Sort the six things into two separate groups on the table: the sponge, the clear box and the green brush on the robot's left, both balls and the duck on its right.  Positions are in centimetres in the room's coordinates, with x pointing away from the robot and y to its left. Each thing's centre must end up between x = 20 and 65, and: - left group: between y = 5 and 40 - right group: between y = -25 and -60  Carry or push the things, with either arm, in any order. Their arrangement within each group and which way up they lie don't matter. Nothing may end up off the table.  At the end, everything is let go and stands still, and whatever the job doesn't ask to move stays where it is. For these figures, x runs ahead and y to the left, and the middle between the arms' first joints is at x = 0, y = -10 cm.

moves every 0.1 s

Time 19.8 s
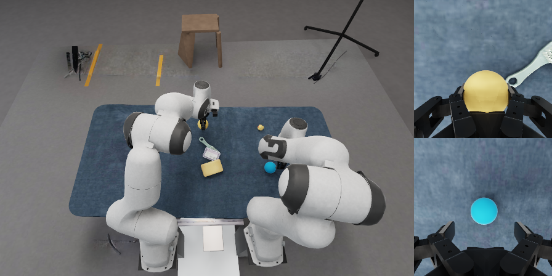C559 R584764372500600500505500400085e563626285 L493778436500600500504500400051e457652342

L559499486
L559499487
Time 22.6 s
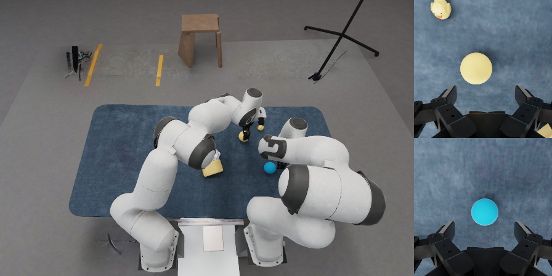C559 R584764372500600500505500400085e563626285 L545772415499600499507499400085e475655336

L452504446501493499500
L455502448502492499500
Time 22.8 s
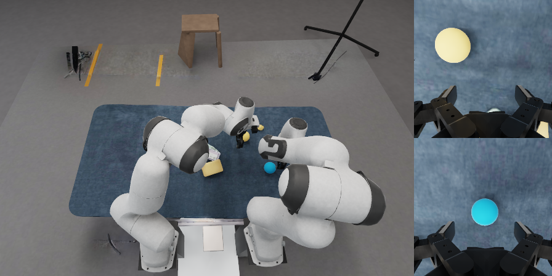C559 R584764372500600500505500400085e563626285 L535773403499600500513500401085e470646329

L456500451507492500500
L456501452512491502500
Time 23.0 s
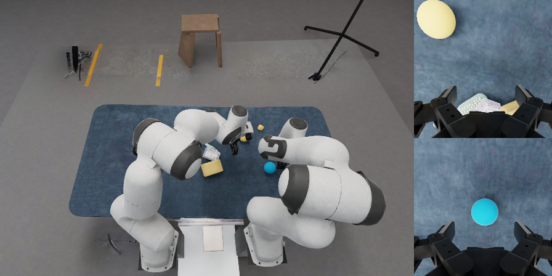C559 R584764372500600500505500400085e563626285 L526773393498600505519506402085e465639321

L455504450516491502500
L457504454517492503500
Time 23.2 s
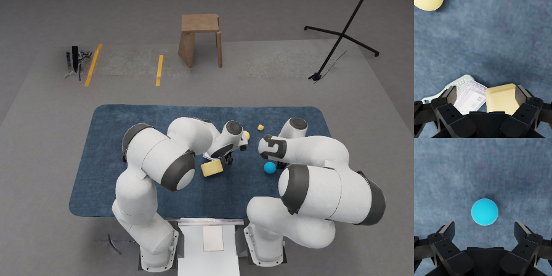C559 R584764372500600500505500400085e563626285 L517774382495599516525517405085e461634312

L474502474511495501500
L475507478509496501500
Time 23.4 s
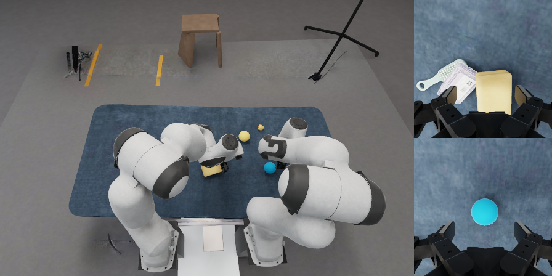C559 R584764372500600500505500400085e563626285 L511774376493597523528524407085e458631308

L468511475511495501500
L472518475508497500500
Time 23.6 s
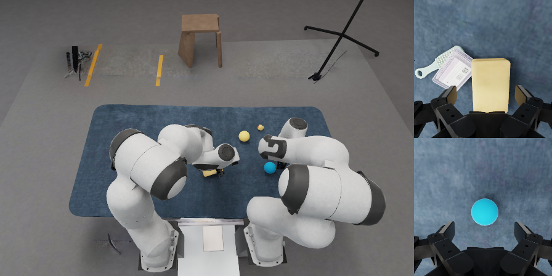C559 R584764372500600500505500400085e563626285 L505778370491595529530530410085e457631307

L486517490503498499500
L497511508
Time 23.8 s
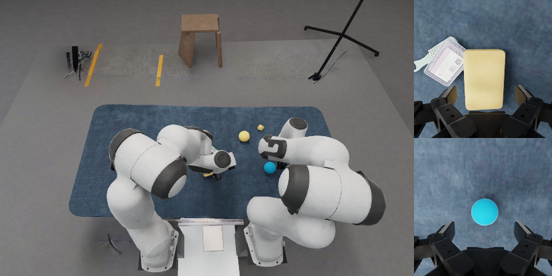C559 R584764372500600500505500400085e563626285 L502781369491595530531532410085e457631308

L501505505
L502499501
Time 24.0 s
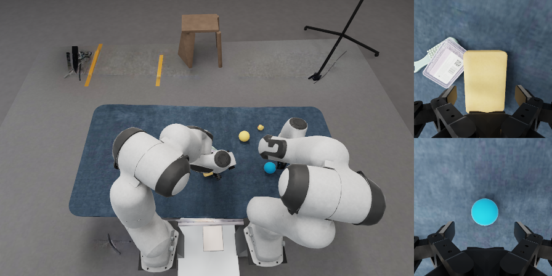C559 R584764372500600500505500400085e563626285 L503781369491595530531532410085e459632309

hold
hold
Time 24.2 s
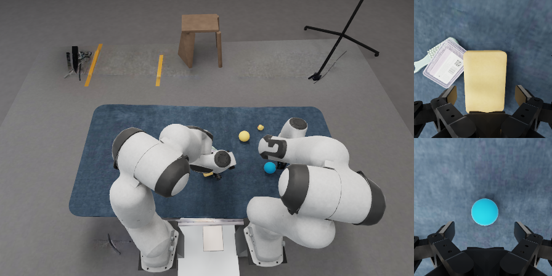C559 R584764372500600500505500400085e563626285 L503781369491595530531532411085e459632309

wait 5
L500507503500501500500
L499514506
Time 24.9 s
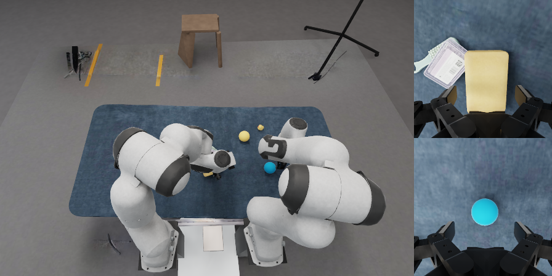C559 R584764372500600500505500400085e563626285 L502783370491595531531532410085e460632310

L500521507500501499500
L500521507
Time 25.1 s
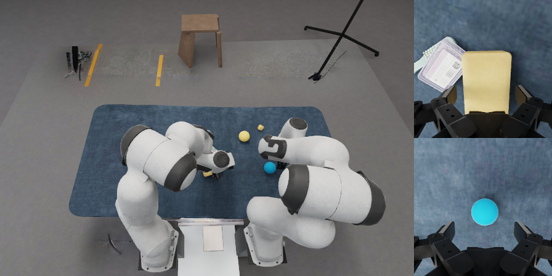C559 R584764372500600500505500400085e563626285 L502787372491595531530532410085e463635313

L500515505
L501510504
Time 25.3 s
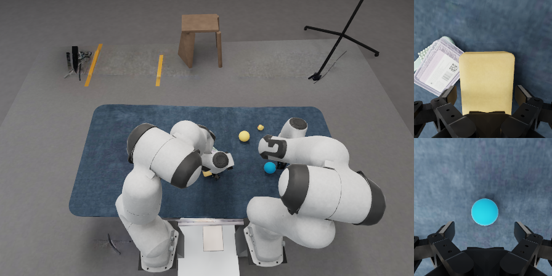C559 R584764372500600500505500400085e563626285 L502790373491595531530532410085e466637316

L501504502500500499460
L501502500500500499460
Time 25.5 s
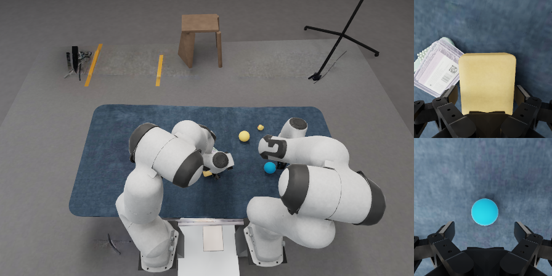C559 R584764372500600500505500400085e563626285 L502791373492595531530532410078e467637316

L500501499500500499460
L501500499500500500460
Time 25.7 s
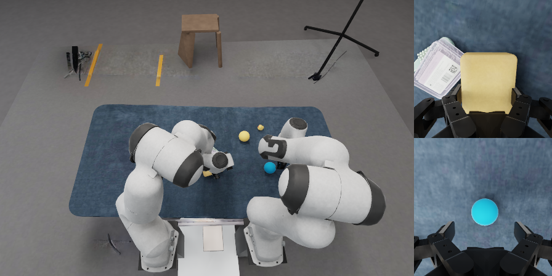C559 R584764372500600500505500400085e563626285 L502791373492595531530532410064e467637316

L501500500500500500460
L500500500500500500460
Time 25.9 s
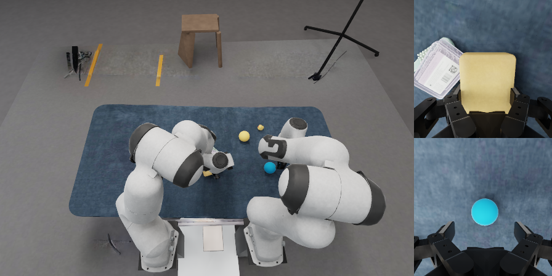C559 R584764372500600500505500400085e563626285 L502791373492595531530532410062e467637316

L500501500500500500460
L500501500500500500460
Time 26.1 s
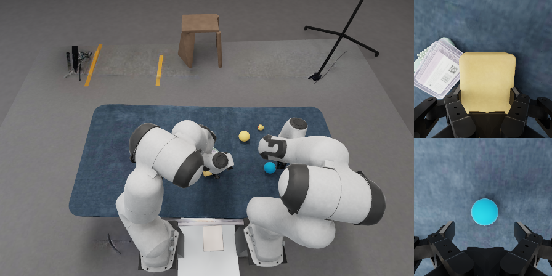C559 R584764372500600500505500400085e563626285 L502791373492595531530532410061e467637316

hold
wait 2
L501491497
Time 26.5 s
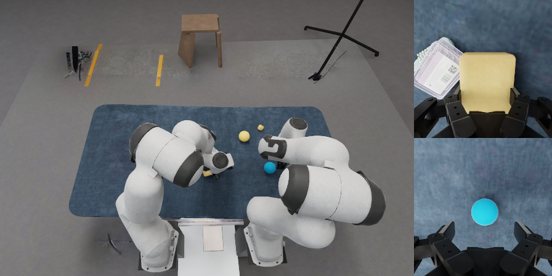C559 R584764372500600500505500400085e563626285 L502791373492595531530532410061e467637317

L501483494
L483474491497500499490
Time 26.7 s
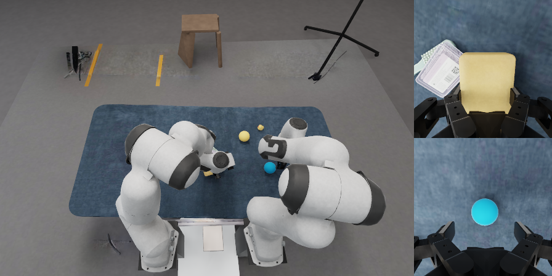C559 R584764372500600500505500400085e563626285 L502787372493595531530532410061e463635313

L463473491494500499490
L443481495491499498490
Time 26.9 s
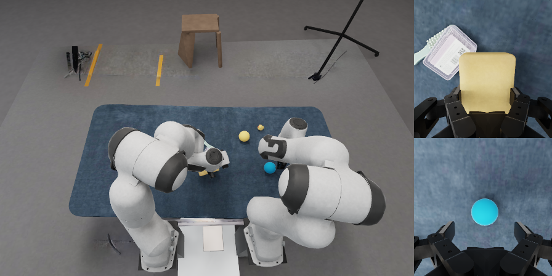C559 R584764372500600500505500400085e563626285 L493782370493596526531527409061e454631309

L439489497490500498490
L438497498489501498490
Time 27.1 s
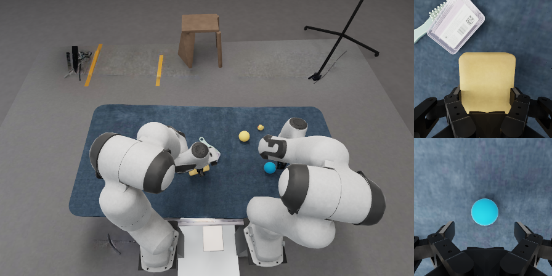C559 R584764372500600500505500400085e563626285 L480780370494598519532520407061e447629306

L439498500489501497490
L438499501489500497490
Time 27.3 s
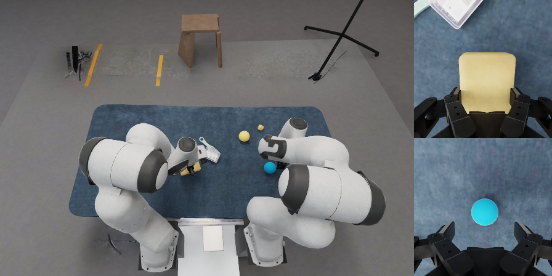C559 R584764372500600500505500400085e563626285 L468780370496599513532513406061e443628304

L433502500489500497490
L433508499490500497490
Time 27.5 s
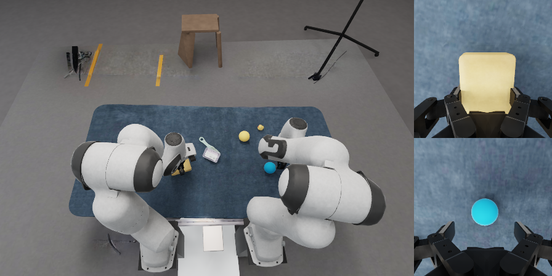C559 R584764372500600500505500400085e563626285 L455781370498600506533506406061e440628304

L437513500491501497490
L462519500495501498490
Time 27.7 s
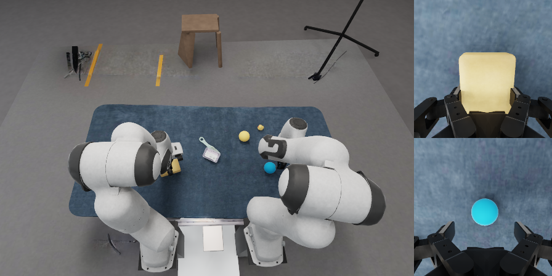C559 R584764372500600500505500400085e563626285 L442784369500600500532500405061e439628307

L484523502
L498520500
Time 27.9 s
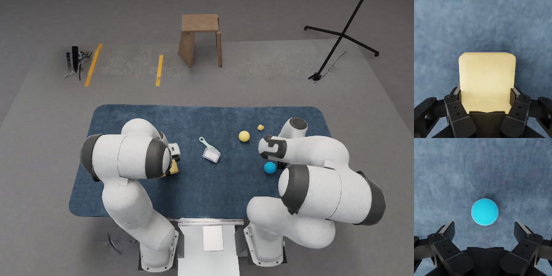C559 R584764372500600500505500400085e563626285 L440789370500600500532500405061e444630312

L498516499
L500505501
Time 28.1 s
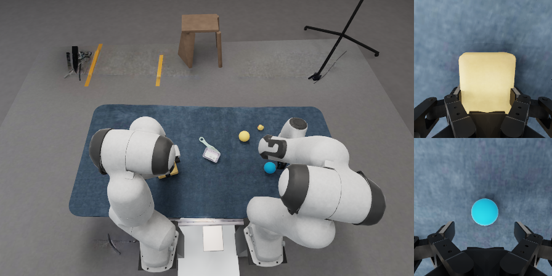C559 R584764372500600500505500400085e563626285 L440791370500600500532500405061e446632316

hold
hold
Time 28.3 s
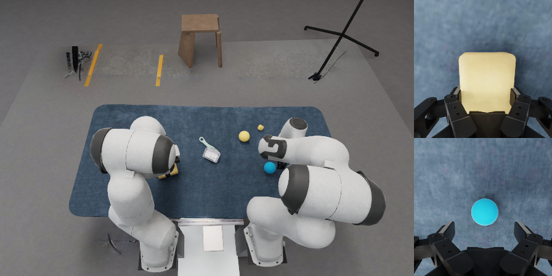C559 R584764372500600500505500400085e563626285 L440791370500600500532500405061e446632317

hold
L501500499500500500524
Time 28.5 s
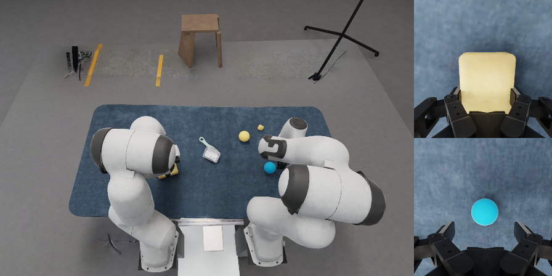C559 R584764372500600500505500400085e563626285 L440791370500600500532500405061e446632317

L501499499500500500524
L501489499500500500524
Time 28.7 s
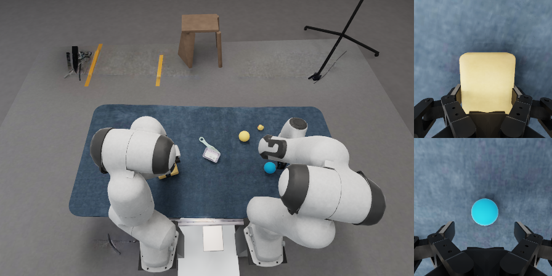C559 R584764372500600500505500400085e563626285 L440791370500600500532500405070e446631315

L500480500500500500518
L513467502500503499510
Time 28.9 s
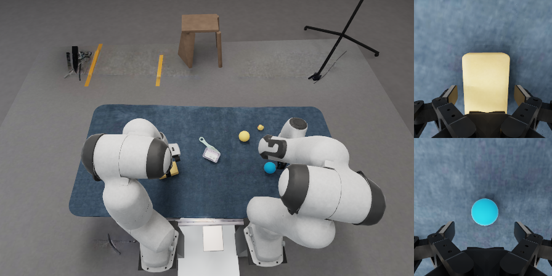C559 R584764372500600500505500400085e563626285 L441786370500600500531500405084e442629309

L524461505500507500500
L546470511499514501500
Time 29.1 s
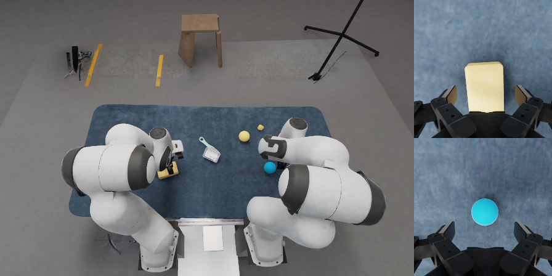C559 R584764372500600500505500400085e563626285 L448778372501600501523501403085e436627302

L557484515499520501500
L566499518505524503500
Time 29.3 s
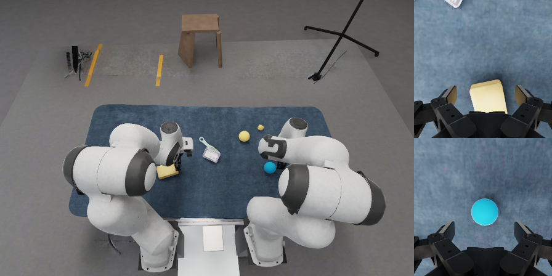C559 R584764372500600500505500400085e563626285 L461775375500600502506502400085e438627301

L564502519512526504500
L560502520519526501500
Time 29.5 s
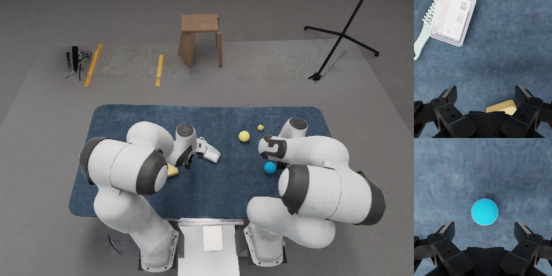C559 R584764372500600500505500400085e563626285 L475775380499599513486513402085e445628305

L560504520522526498500
L557511520518523491500
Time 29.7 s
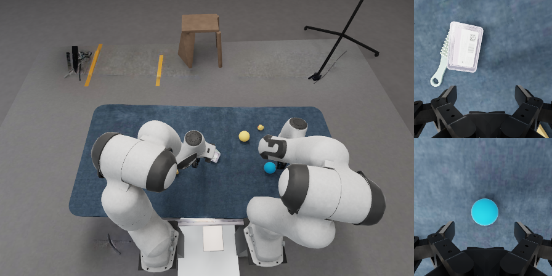C559 R584764372500600500505500400085e563626285 L487776384506596526470527408085e451630309

L556514521515523486500e546524539
L537519517508513490500
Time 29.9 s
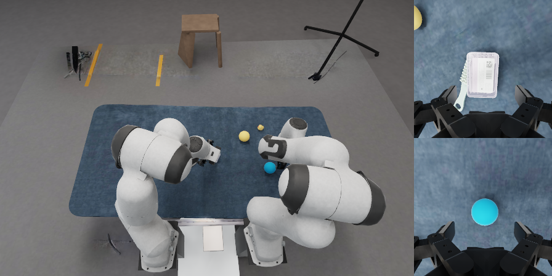C559 R584764372500600500505500400085e563626285 L497777387518593533461538416085e458634315

L513521511501504499500
L505507509
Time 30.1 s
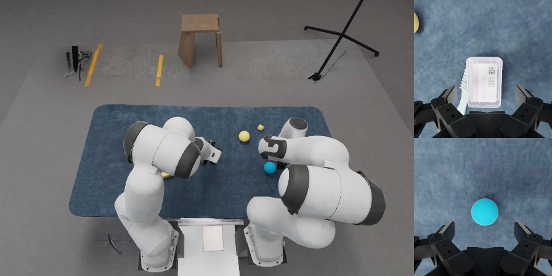C559 R584764372500600500505500400085e563626285 L500782389520592534459539418085e464638320

L503501503
L498502499
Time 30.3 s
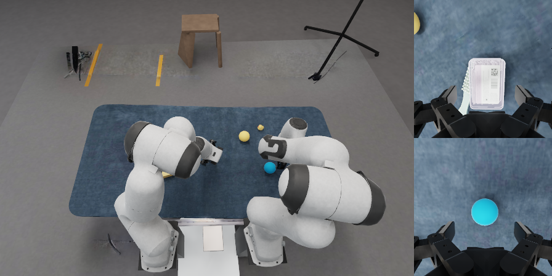C559 R584764372500600500505500400085e563626285 L501782390520592533458539418085e464638321

hold
hold
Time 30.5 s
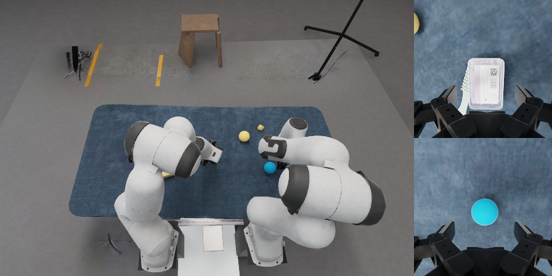C559 R584764372500600500505500400085e563626285 L501783390520592533458539418085e464638321

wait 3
L501506502
L502512504500500501500
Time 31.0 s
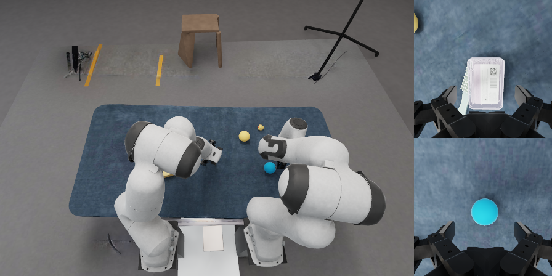C559 R584764372500600500505500400085e563626285 L500784390520592533458539418085e465639322

L504516506
L505515506
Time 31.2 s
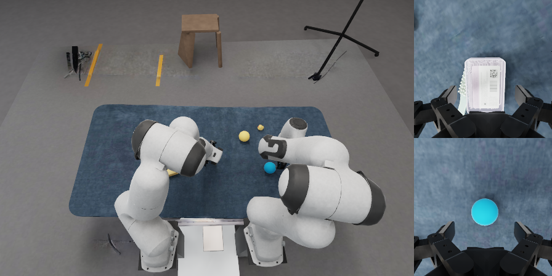C559 R584764372500600500505500400085e563626285 L501787392519592533458538418085e468642324

L504511505
L502508503
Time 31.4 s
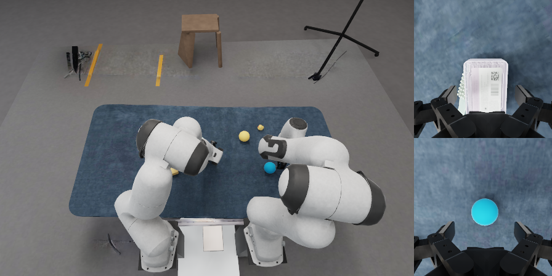C559 R584764372500600500505500400085e563626285 L502790392519592533458538418085e470644326

L501504501500500500460
L501501501500500501460
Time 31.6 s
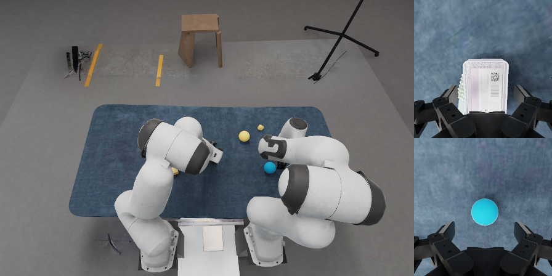C559 R584764372500600500505500400085e563626285 L502790393519592533457538418078e471644326

L501500500500500500460
L501500500500500500460
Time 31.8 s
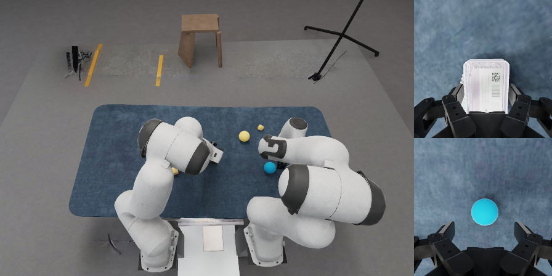C559 R584764372500600500505500400085e563626285 L502790393519592533457538418061e471644326

L500500499500499500460
L500500499500499500460
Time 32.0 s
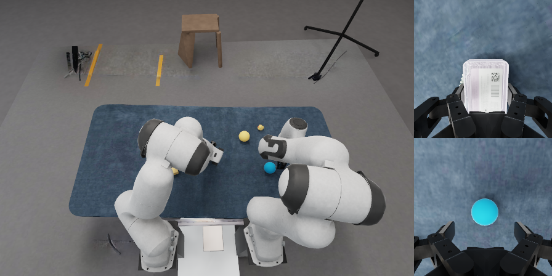C559 R584764372500600500505500400085e563626285 L502790393519592533458538418056e471644326

L500500499500500500460
L500500499500500500460
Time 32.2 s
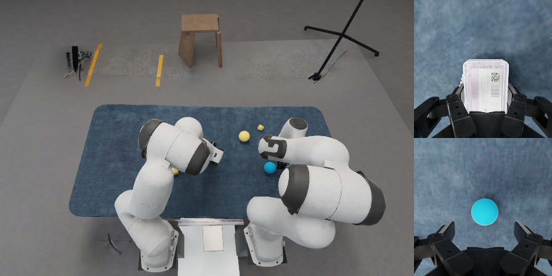C559 R584764372500600500505500400085e563626285 L502790393519592533458538418056e471644326

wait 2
L498492497
L496484494
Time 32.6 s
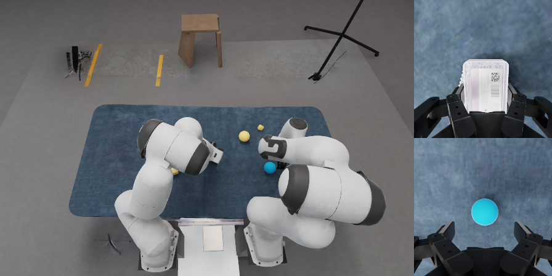C559 R584764372500600500505500400085e563626285 L502789392519592533458538418056e470643325

L478475495499500505490
L462473499498499509490
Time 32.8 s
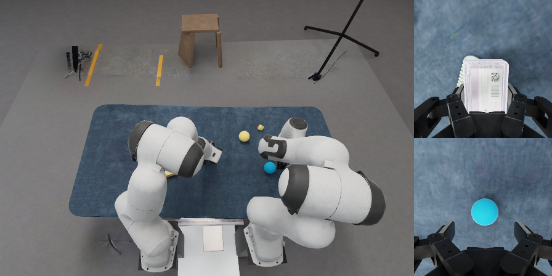C559 R584764372500600500505500400085e563626285 L496784391515594532457535417056e464638321

L445479506496498512490
L440487509494499512490
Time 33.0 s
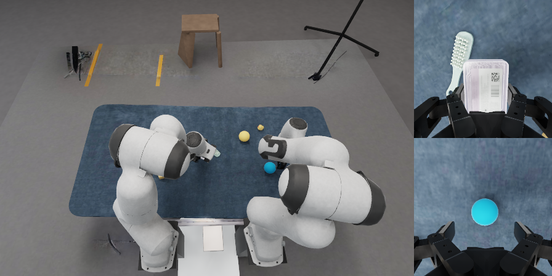C559 R584764372500600500505500400085e563626285 L484780391506596529455528415056e454634317

L437496512491500510490
L441496513490500507490
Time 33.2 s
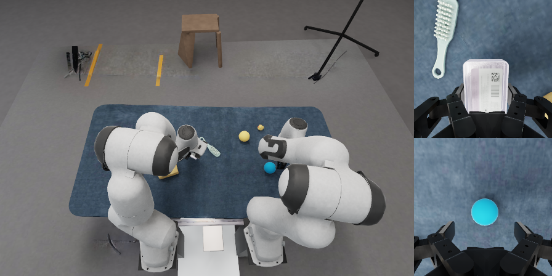C559 R584764372500600500505500400085e563626285 L473780393500597524454522414056e448632317

L442500512487500503490
L442501514486500500490
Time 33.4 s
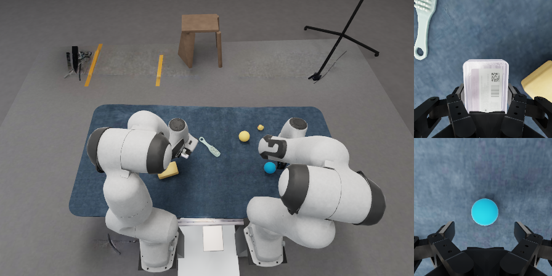C559 R584764372500600500505500400085e563626285 L458780395497599513454510412056e443632317

L445508515487500498490
L447515514488501497490
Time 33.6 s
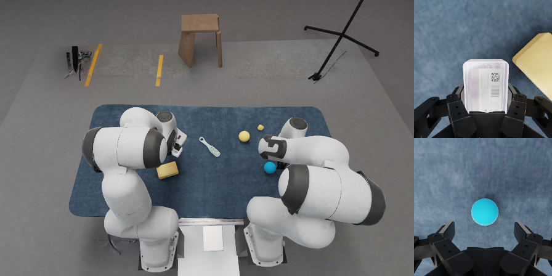C559 R584764372500600500505500400085e563626285 L445782397499600503454502411056e439633321

L469522510494501498490
L485523508
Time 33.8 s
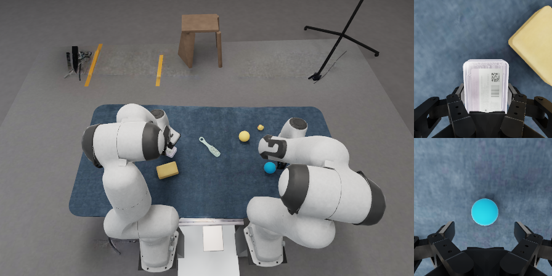C559 R584764372500600500505500400085e563626285 L439786399500600499454499411056e437636325

L499518504
L500514502
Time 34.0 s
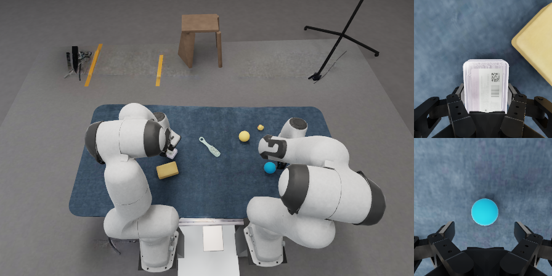C559 R584764372500600500505500400085e563626285 L439791399500600500454500411056e437638329

L498505504
L499501503
